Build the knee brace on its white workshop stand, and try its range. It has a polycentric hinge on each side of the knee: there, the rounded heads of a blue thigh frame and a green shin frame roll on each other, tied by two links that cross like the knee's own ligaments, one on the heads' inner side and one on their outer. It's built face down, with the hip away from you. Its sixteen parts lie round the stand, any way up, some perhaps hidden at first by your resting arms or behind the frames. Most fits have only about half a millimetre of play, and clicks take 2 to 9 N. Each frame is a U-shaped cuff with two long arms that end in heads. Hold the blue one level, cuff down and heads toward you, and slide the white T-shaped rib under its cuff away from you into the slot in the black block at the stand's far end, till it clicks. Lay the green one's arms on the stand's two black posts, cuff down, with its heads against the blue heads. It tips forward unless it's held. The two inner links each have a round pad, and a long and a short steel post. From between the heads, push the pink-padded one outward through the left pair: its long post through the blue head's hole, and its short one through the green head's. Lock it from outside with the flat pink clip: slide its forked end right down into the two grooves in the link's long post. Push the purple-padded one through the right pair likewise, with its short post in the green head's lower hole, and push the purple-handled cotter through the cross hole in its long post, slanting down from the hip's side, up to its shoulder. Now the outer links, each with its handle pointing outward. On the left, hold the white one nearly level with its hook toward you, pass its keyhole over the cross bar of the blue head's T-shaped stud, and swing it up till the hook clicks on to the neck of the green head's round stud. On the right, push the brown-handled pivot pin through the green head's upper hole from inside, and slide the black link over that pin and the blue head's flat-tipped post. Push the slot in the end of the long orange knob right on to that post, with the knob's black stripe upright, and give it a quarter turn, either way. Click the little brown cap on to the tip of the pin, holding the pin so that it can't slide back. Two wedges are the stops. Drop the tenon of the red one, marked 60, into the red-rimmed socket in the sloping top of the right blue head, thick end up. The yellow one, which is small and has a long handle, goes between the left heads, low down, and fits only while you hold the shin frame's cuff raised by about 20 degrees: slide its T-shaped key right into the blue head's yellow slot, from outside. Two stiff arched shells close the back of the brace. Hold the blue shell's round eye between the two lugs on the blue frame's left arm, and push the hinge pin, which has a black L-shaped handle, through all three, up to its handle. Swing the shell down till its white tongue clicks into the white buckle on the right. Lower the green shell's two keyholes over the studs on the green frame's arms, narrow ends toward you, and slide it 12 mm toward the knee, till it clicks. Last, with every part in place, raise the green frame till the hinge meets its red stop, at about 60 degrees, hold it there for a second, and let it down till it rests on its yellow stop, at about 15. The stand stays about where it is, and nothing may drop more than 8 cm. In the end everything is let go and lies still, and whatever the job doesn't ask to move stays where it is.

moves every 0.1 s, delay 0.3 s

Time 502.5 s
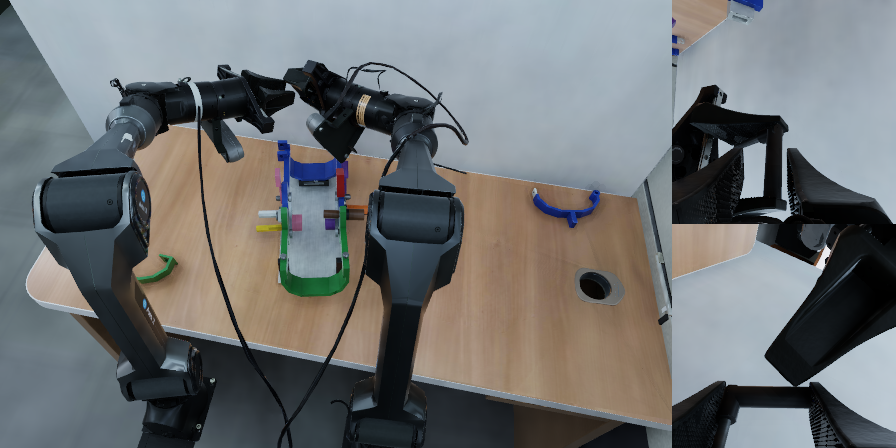C556 R482643416422520559459412477053 L480644412582530550447505584028

L506503508
L507504508
L505503507
L502502506
L500501505
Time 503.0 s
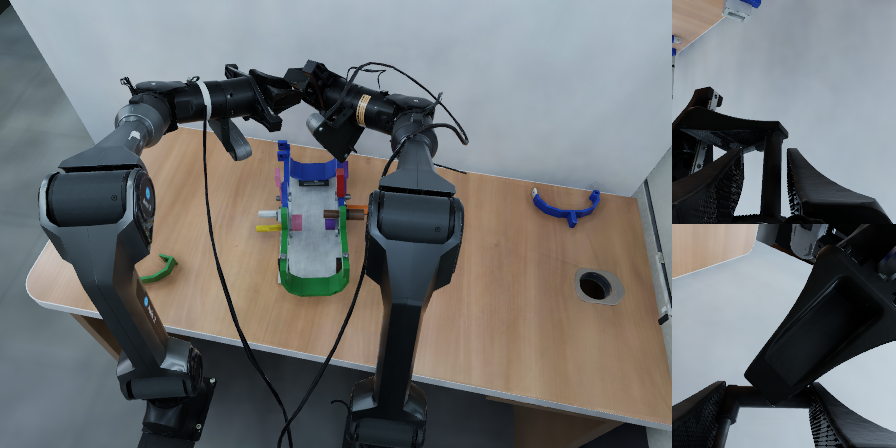C556 R482643416422520559459412477053 L483645413581530550447505584028

L500501505
L500501504
L500501504
L499501503
L499501502
hold
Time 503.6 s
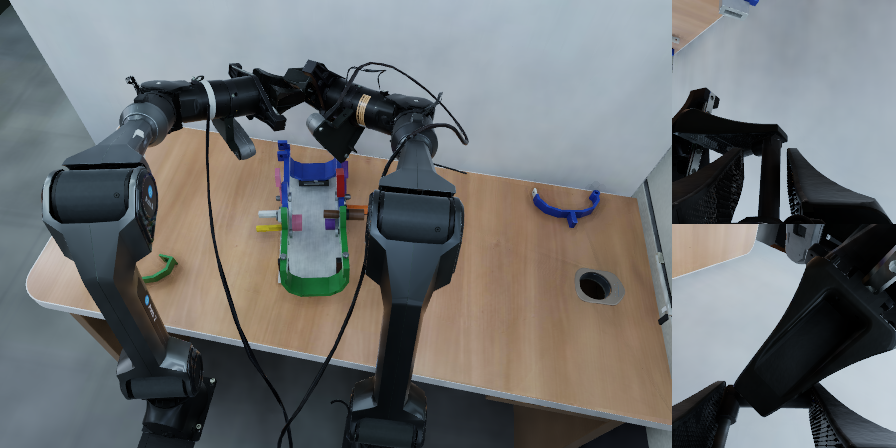C556 R482643416422520559459412477053 L484646414581530550447505584028

hold
hold
hold
L500500500500500500471
L500500500500500500471
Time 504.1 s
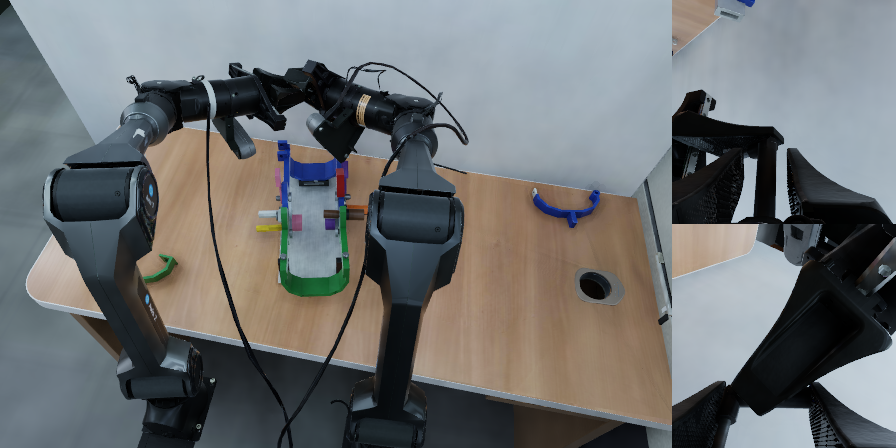C556 R482643416422520559459412477053 L484646415581530550447504584028

L500500500500500500485
L500500500500500500490
L500500500500500500490
L500500500500500500490
hold
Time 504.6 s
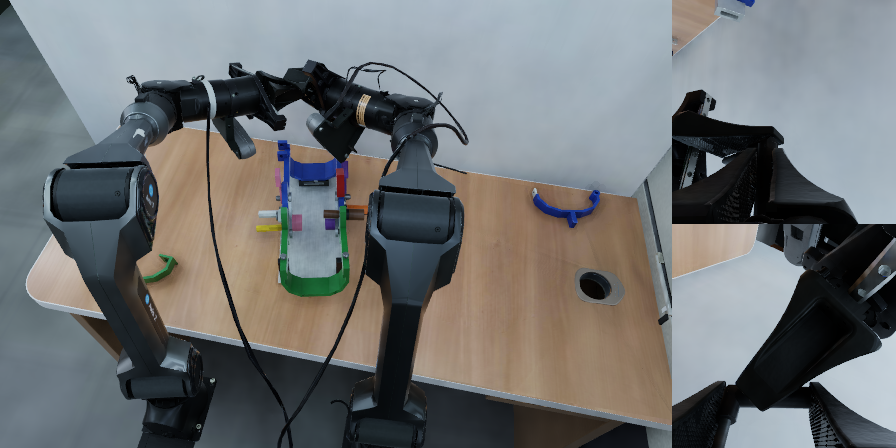C556 R482643416422520559459412477053 L484646415581530550447504584011

hold
hold
hold
R500500500500500500514
R500500500500500500511
R500500500500500500509
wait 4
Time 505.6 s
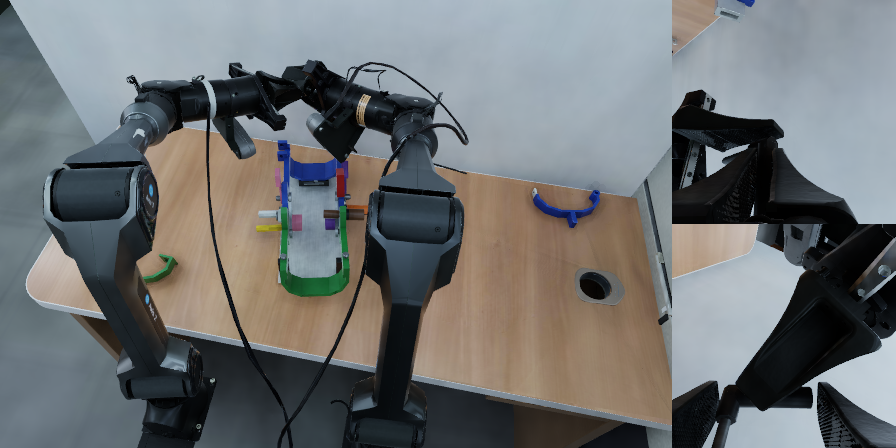C556 R482643416422520559459412477063 L484646415581530550446504584011

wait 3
R512497492500501501462 L494500497
R525493485499502501462 L488501495
R534491479499502501473 L484502492
R542486486497508506473 L472503488501499504490
R550482496495516511473 L461503487502496508490
R559480506494523515490 L455504492503494515490
R570479516493529516490 L453506497505494521490
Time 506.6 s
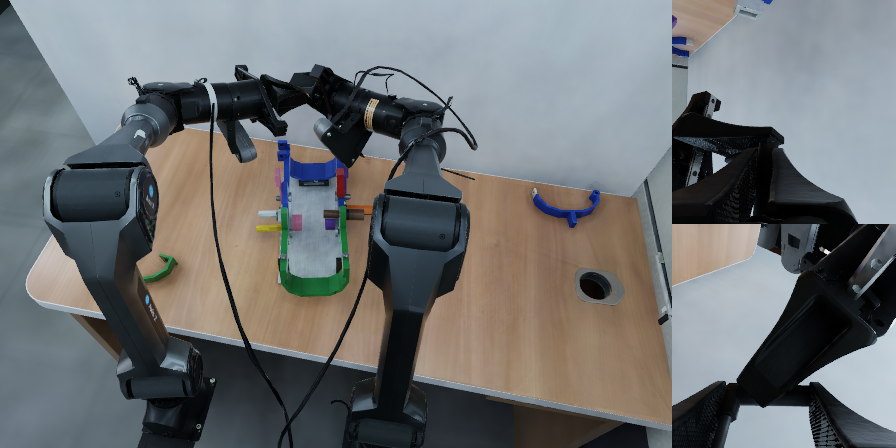C556 R485643411421521558460412477053 L486646411585529544453502588011

R571483522494529512490 L456510504504492518490
R571487526496528507490 L457513509503490515490
R571491529497528504490 L458517512503490512490
R571493530498528503490 L458518514503490512490
R571493531498528503490 L458519514503489512490
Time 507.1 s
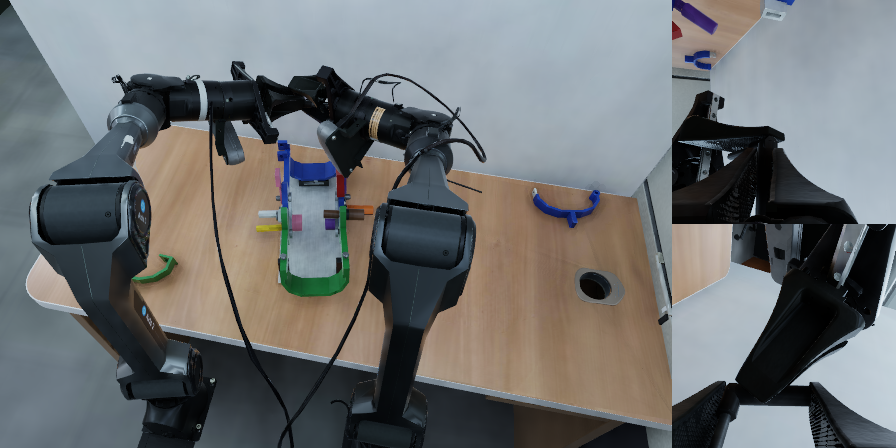C556 R484638404418514555472406483053 L485641403585533540459495591011

R571493531499528503490 L458519514503489512490
R571493531499528502490 L458518514503489512490
R571493531499528502490 L458519514502489511490
R571493531499528502490 L458519514502489511490
R571493531499528502490 L458519514502489511490
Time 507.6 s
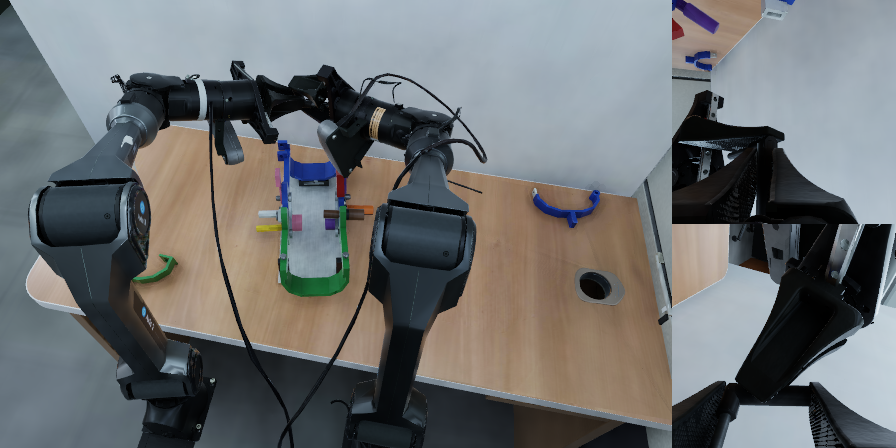C556 R484638404417514555473405484053 L485641403585534540460495591011

R571493531499528502490 L458519514502489511490
R571493531499528502490 L458519514502489511490
R571493531499528502490 L458519514502489511490
R500500500500500500490 L500500500500500500490
hold
R506499503 L497502501
R507499504500503500490 L496503502
R507499505500503500490 L496503502
R507499505500503500490 L496503502
R507499504500503500490 L496503502
R507499504500503500490 L496503501
R506499504500503500490 L496503501
R506499504 L497503501
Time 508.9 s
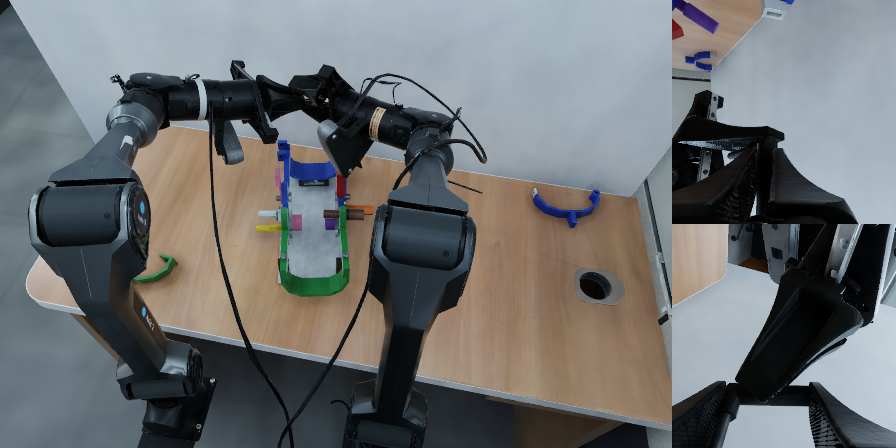C556 R484638404417514555474405484053 L485641403585534540460495591011

R506499503 L497502501
R505499503 L497502501
R505499503 L497502501500499501514
R505499502 L497502501500499501512
R504499502 L497502501500499501509
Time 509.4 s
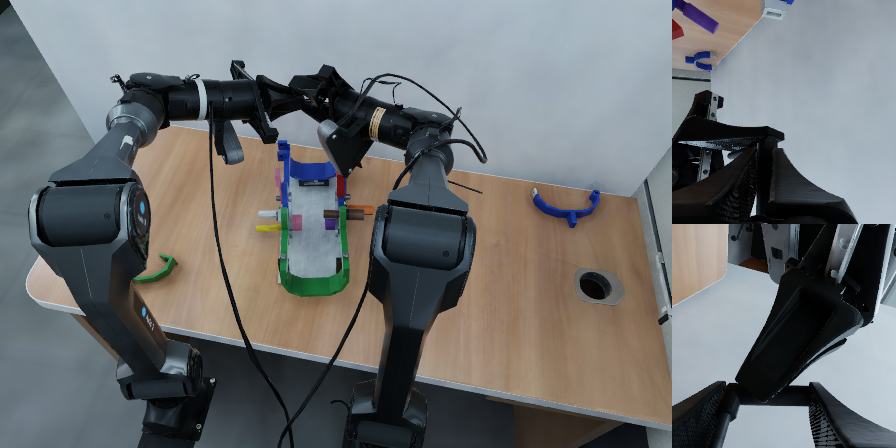C556 R484638404417514555474405484053 L485641403585534540460495591011

R491500497 L504498497
R483499493500494501490 L507497495499503497500
R485499493500495501490 L507497495499503498500
R488499494500496501490 L507496495500503498500
R493500495500497500490 L506497496
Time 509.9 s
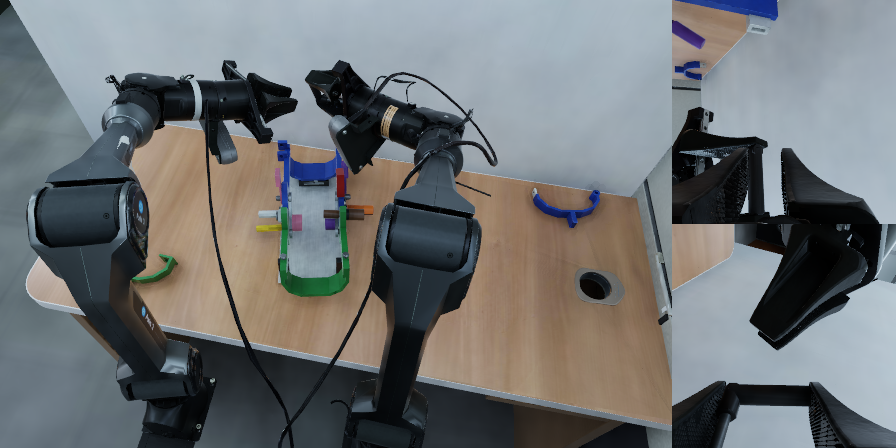C556 R490638407422514561472405486053 L481643405582537543456493590022

R496500497 L504497498
R499501498 L502498499
hold
hold
hold
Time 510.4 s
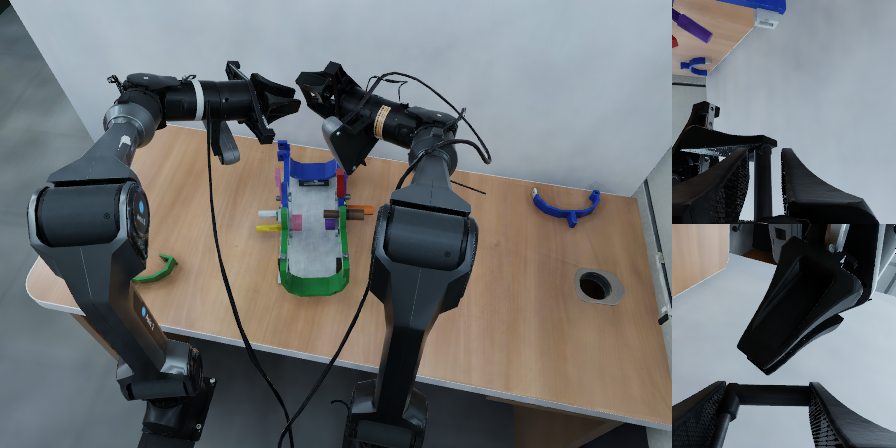C556 R487637405420514558473405485053 L483642404584535541458494591022

L504497500496498502507
L509493500492496505507
L510492501490494507500
L508491503490493508500
L504494505495494506500
L503497506498495504500
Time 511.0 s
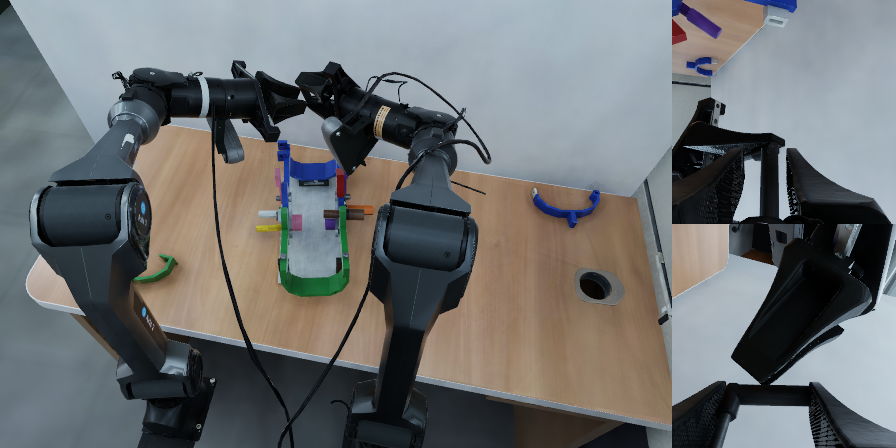C556 R487637405420514558473405485053 L486641403583539539459498591028

L503500507501496502500
L501500507502496502500
L499499506501497501500
L498499505501497501500
L497499505
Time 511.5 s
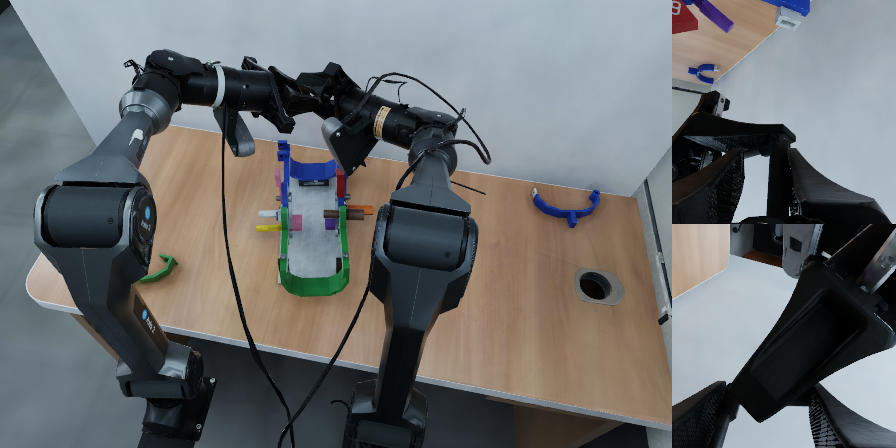C556 R487638405420514558473405485053 L489640403580546538456502590028

L497499505
L497499505
L497500504
L498500503
hold
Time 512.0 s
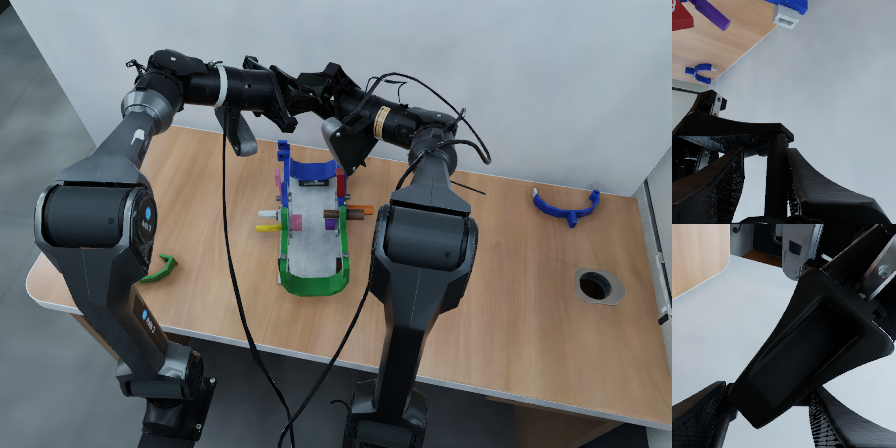C556 R487638405420514558473405485053 L490640404580546539455502589028

hold
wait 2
L497498500500501500500
L495497501501502500500
L494498501
L496499500
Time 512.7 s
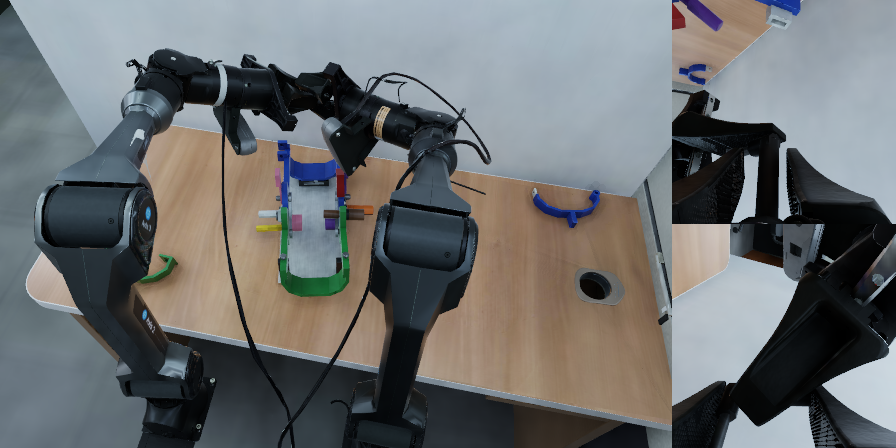C556 R487638405420514558473405485053 L489640405579546541453501589028

L497500500
L497501500
L498501500
L498501500
hold
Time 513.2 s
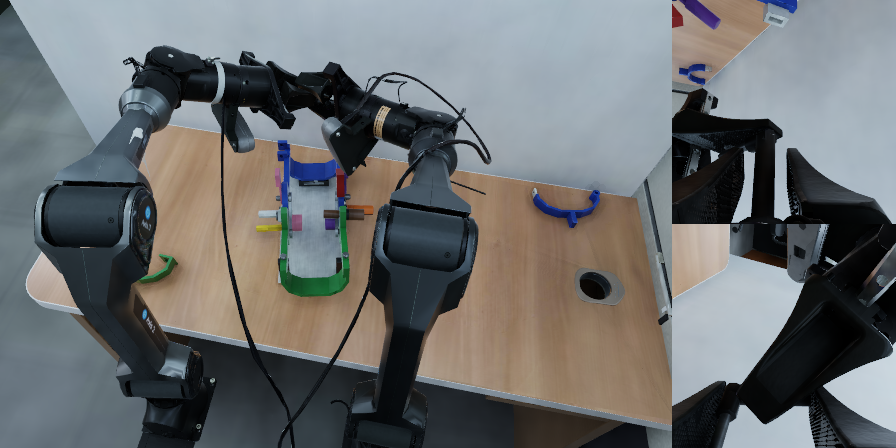C556 R487637405420514558473405485053 L489639405579546541454500589028

hold
hold
hold
hold
L500500500500500500472
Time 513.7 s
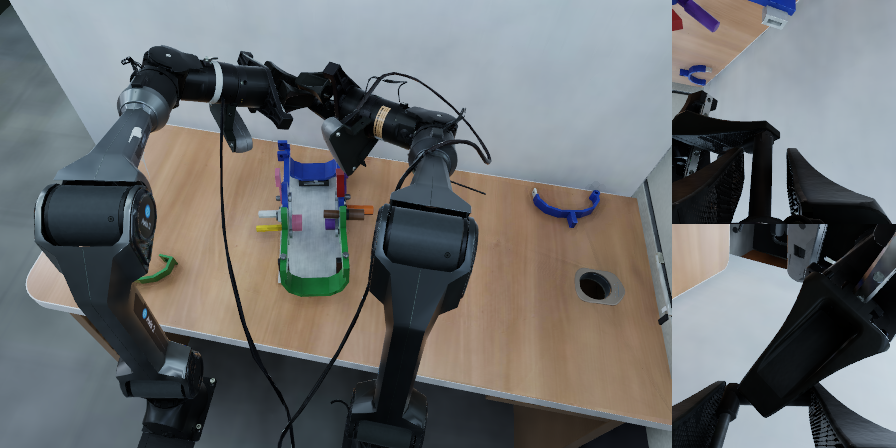C556 R487637405420514558473405485053 L488640405579546540455500589028

L500500500500500500472
L500500500500500500485
L499499501500500500490
L499499501500500500490
L499499501500499500490
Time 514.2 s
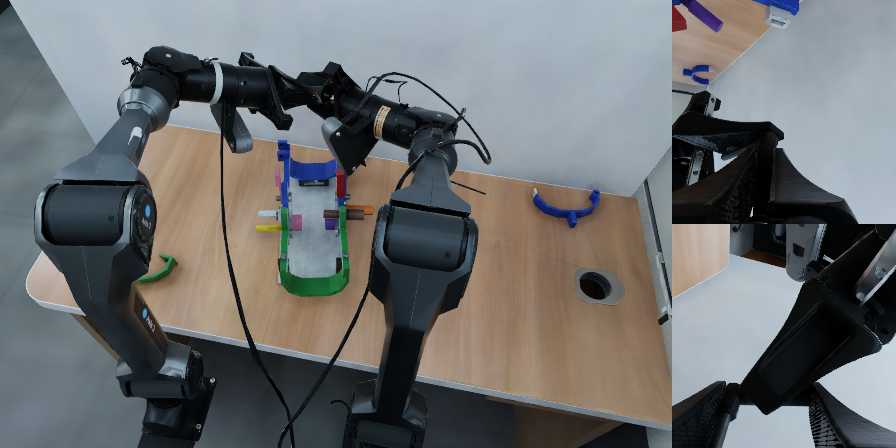C556 R487637405420514558473405485053 L488640405579546539455500590011

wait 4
R500500500500500500514
R500500500500500500514
R500500500500500500512
hold
hold
hold
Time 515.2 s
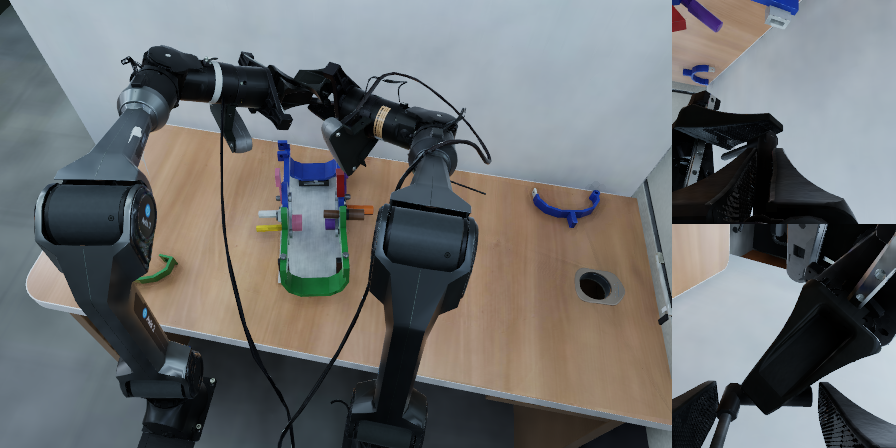C556 R487637405419514558473405485065 L488640405579546539455500590011

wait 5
R501500499 L494501504
R503500498 L489502508
R504499498 L485503511
R504498497 L483506512
R504498497 L489506507
R505497497 L491506505499503500490
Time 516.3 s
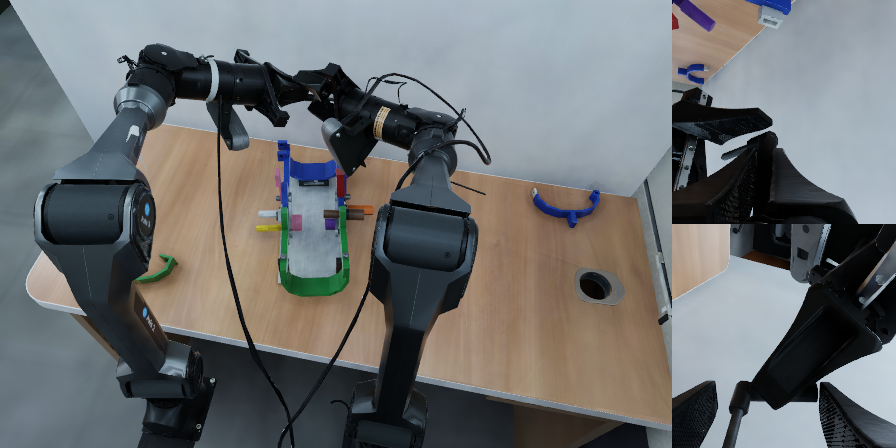C556 R487638405419514558473405485066 L486639407579546541454500589011

R505497497 L492505504499503500490
R505496497 L492506504499503500490
R505496497 L494506503
R505495497 L496506502
R505495497 L496505502
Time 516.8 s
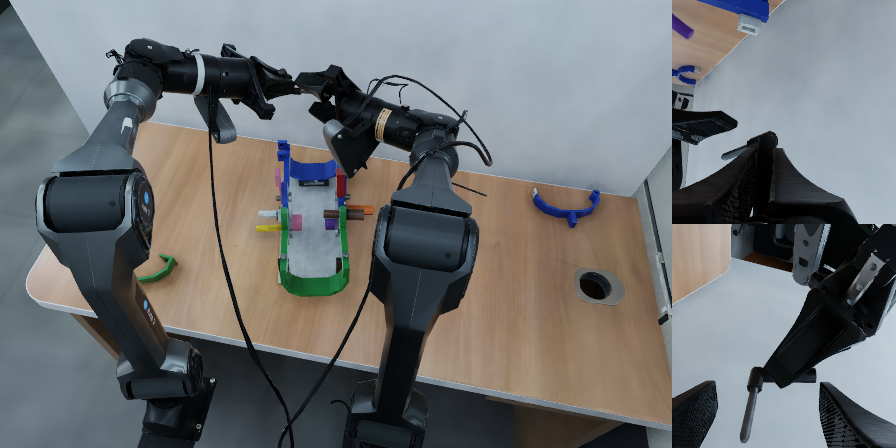C556 R487638404419514557473405486066 L480640411578546542453500588011

R505496497 L495506503499503500490
R505496497 L494506503
R504496497 L494506502
R504496498 L497505500
R503496498 L499505499
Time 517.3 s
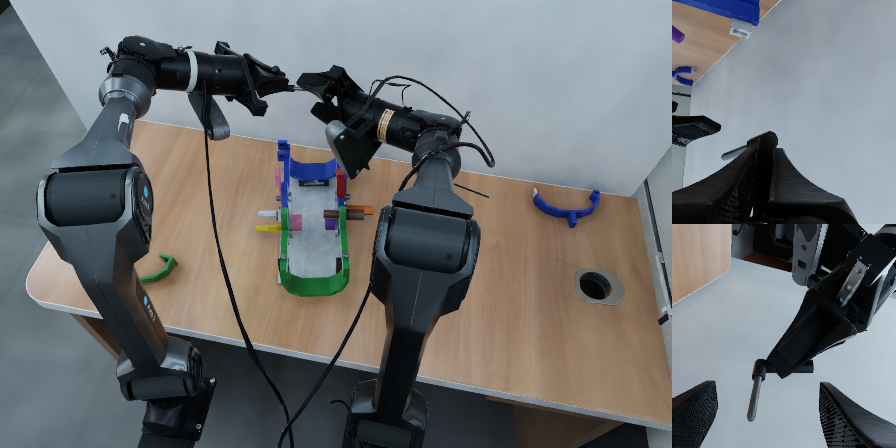C556 R488638404419514557473405486066 L478640413579545542453500588011

R503496498 L501505498
R503496498 L501505498
R503497499 L501505498
R502498499 L501505498
L500504499
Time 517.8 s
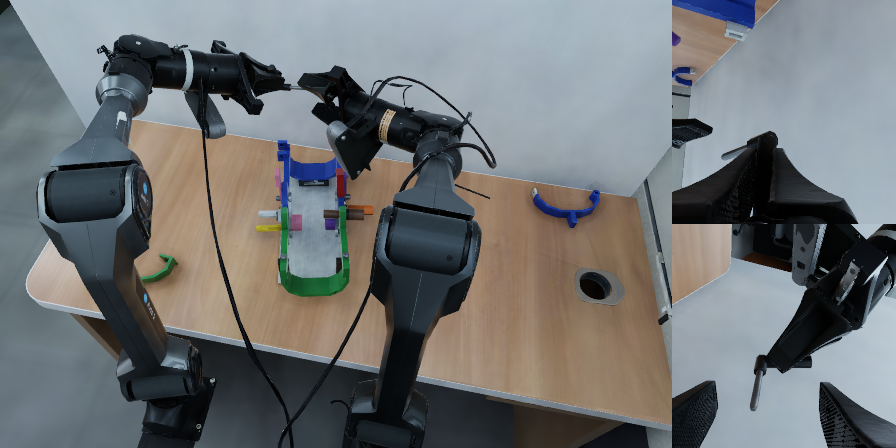C556 R488638403419514557473405486066 L476640413579545542453500588011

L500503499
hold
hold
hold
R506494501497505505460
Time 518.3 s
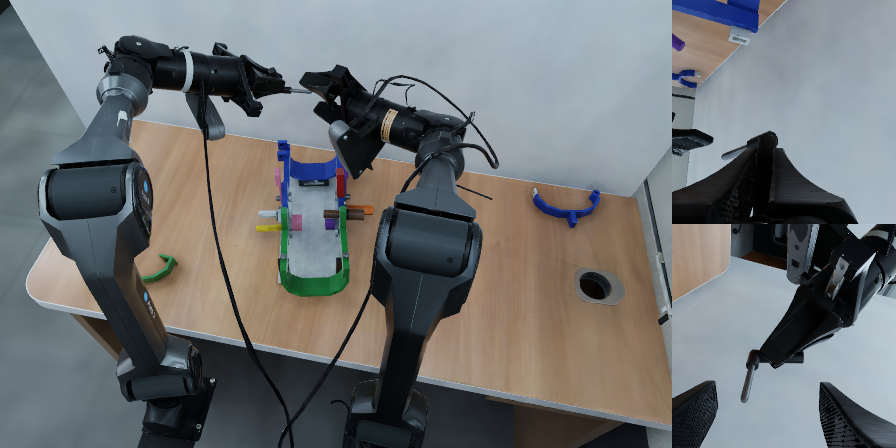C556 R489637403419514557473405485066 L477641413579546540455500589011

R511487502494510509460
R516482504491514513473
R519479507489517515492
R522480508489518517500
R523482508489519518500
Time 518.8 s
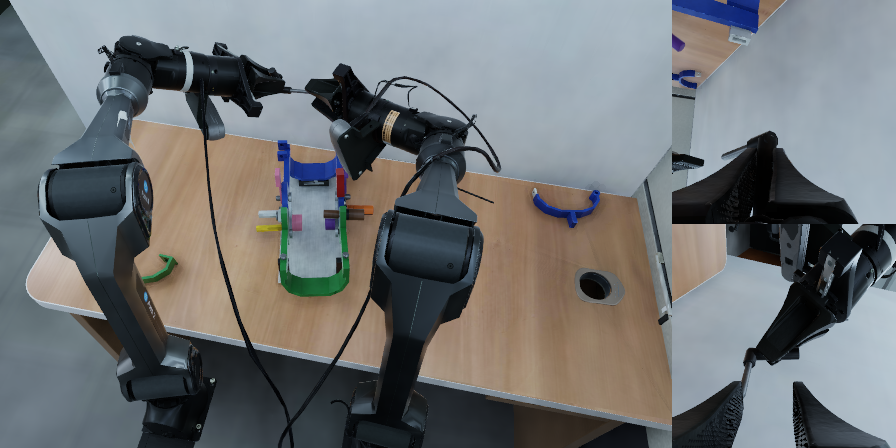C556 R490635402421512560477403489030 L477641413579546540455500589011

R526484510490519518500
R528485512490519518500
R533487515491519518500
R536489516492519519500
R539492517492519519500
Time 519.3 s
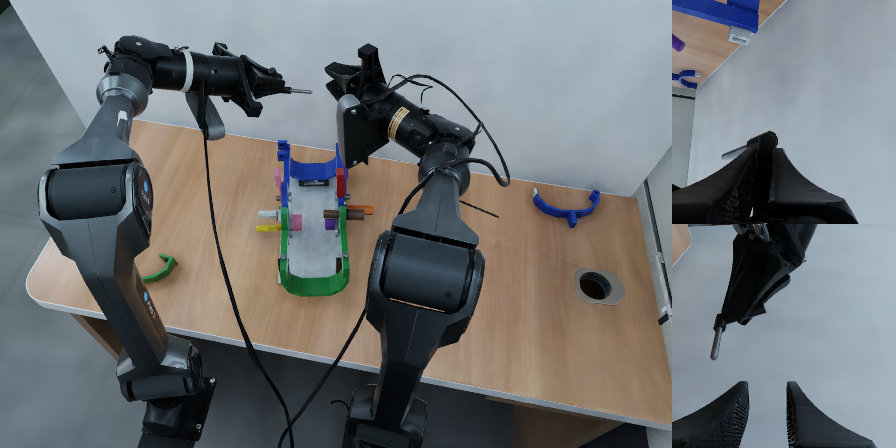C556 R498628404434506575497400506025 L477641413579546540455500589011

R540493516493518519500
R542494515493518519500
R543495515494518520500
R544496514494518520500
R545497513494518520500
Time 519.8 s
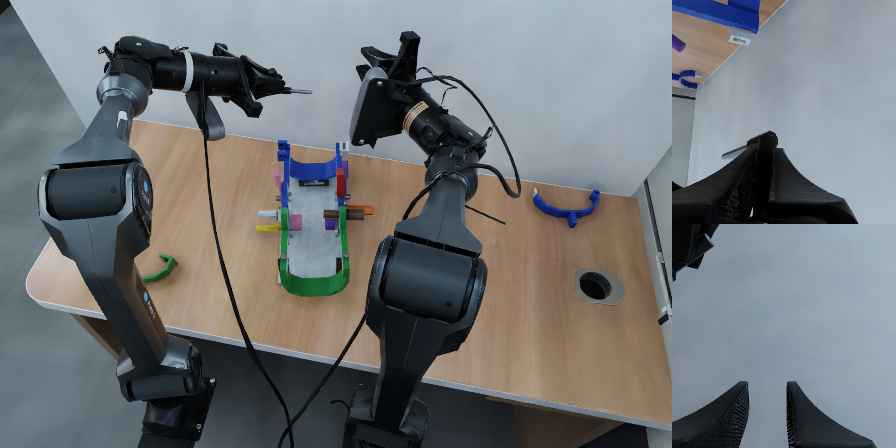C556 R511624409453501588523404514025 L477642413579546540455501589011

R546500512494518520500
R547500512495518520500
R548502511495518521500
R548504510496518521500
R548506508496517521500
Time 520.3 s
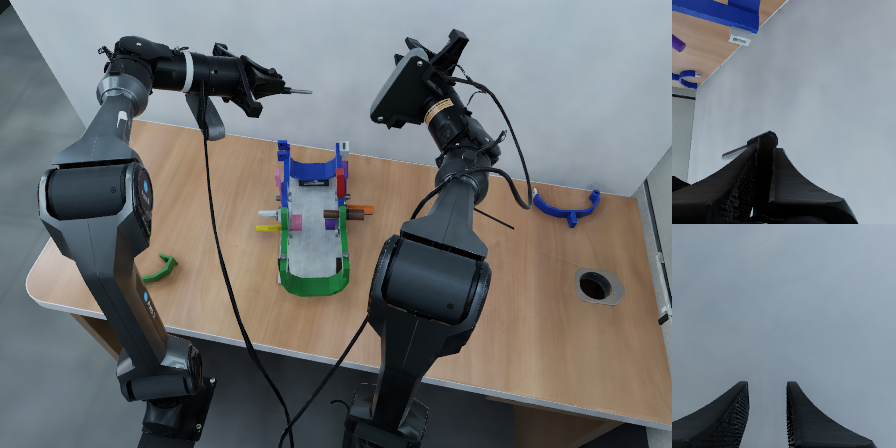C556 R527623413474499597550414512025 L477642413579546540455501589011

R548506507496517521500
R548507505497517521500
R548508503497517521500
R547510501498516521500
R546511500498516521500
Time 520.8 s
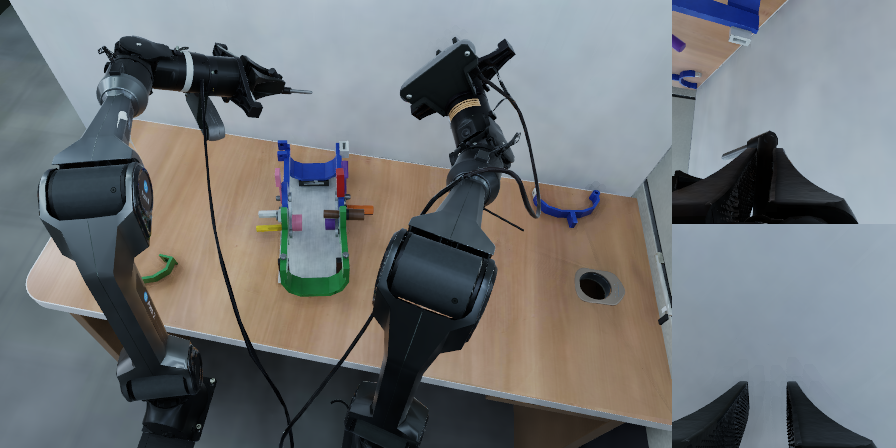C556 R545624415497500600572431503025 L477642413579546540455501589011

R545512499498516521500
R545513498498516521500
R544515496499516522500
R543516495499516522500
R541517494500516522500
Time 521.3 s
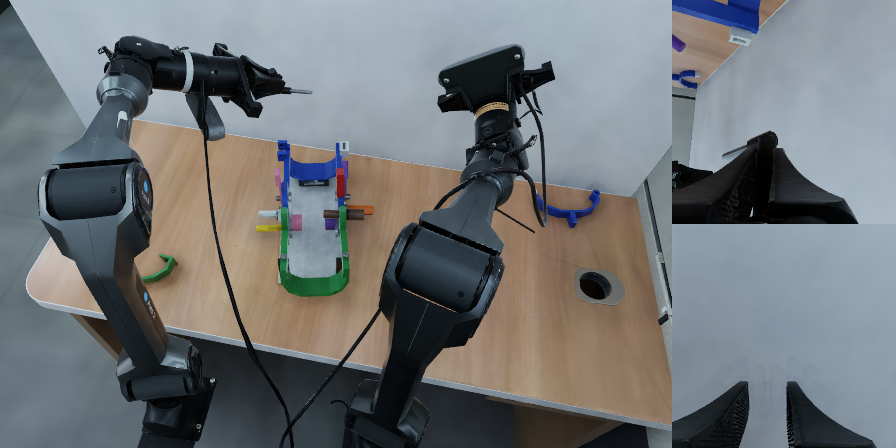C556 R562628414518505598587453487025 L477642413579546540455501589011

R540517493500516521500
R539518491500515521500
R538518490500515521500
R536519489501515521500
R535520489501515521500
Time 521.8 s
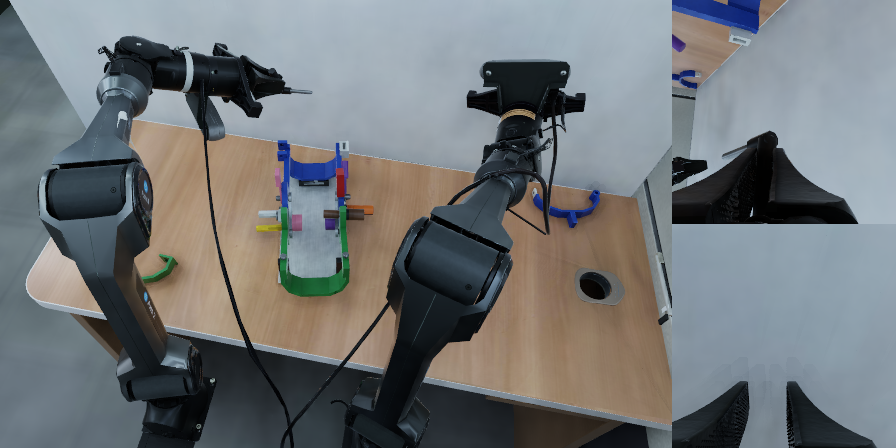C556 R578634410536513592592479467025 L477642413579546540455501589011

R524515493501511515500
R521514493501510514500
R519513494501509512500
R519513494501508512500
R514510496500506509500
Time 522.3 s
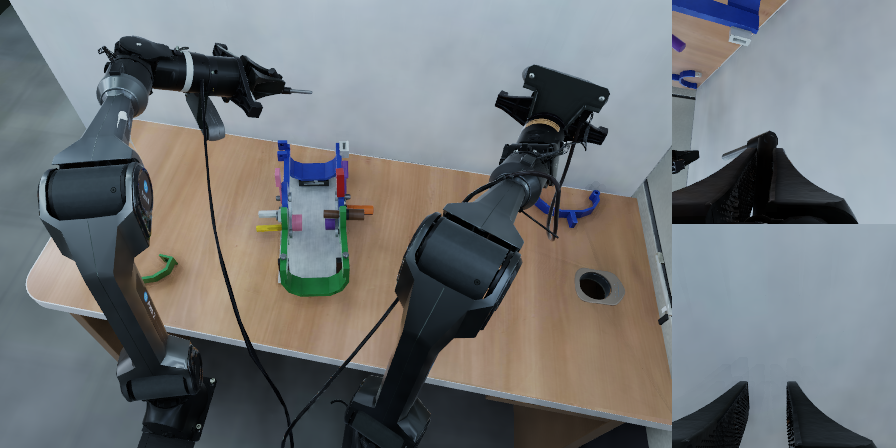C556 R590641406548523585587503450025 L477642413579546540455501589011

R512509497500505508500
R510508497500505506500
R510508497500505506500
R509508497500504506500
R509508498500504505500
